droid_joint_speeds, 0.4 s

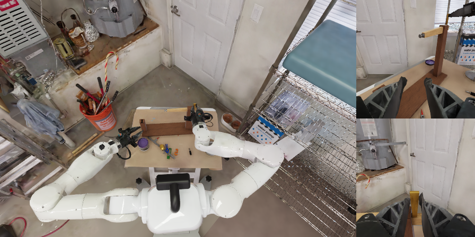R joints 7 -33 -15 -126 101 -4 -65, 545 -135 319, 96 5 -26, 5 -100 -1, 12. L joints 81 8 -57 -121 -79 -8 -15, 425 195 240, 66 -68 -31, -72 -70 0, 31. Camera -99 3 1283, 50 -3 -86, -3 -100 2

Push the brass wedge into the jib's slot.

[-0.05, -0.02, -0.04, 0.02, -0.06, -0.05, 0.00, 1.00, 0.00, 0.00, 0.00, 0.00, 0.00, 0.00, 0.00, 0.62]
